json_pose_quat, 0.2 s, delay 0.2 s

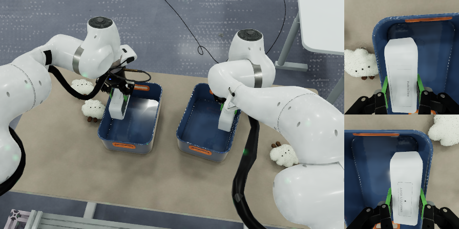R 596 -207 122, -1 0 -100, -21 -98 0, 47. L 595 202 122, 0 0 -100, -1 -100 0, 47. Camera -84 -86 1064, 55 7 -83, 13 -99 0
{"right": {"position": [0.596, -0.207, 0.122], "rotation": [0.001, -0.994, 0.105, 0.004], "gripper": 0.047}, "left": {"position": [0.595, 0.202, 0.122], "rotation": [0.001, -1.000, 0.007, 0.001], "gripper": 0.047}}

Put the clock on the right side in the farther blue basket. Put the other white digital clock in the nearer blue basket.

{"right": {"position": [0.596, -0.206, 0.071], "rotation": [0.003, -0.995, 0.104, 0.000], "gripper": 0.012}, "left": {"position": [0.596, 0.202, 0.072], "rotation": [0.000, -1.000, 0.008, -0.003], "gripper": 0.012}}
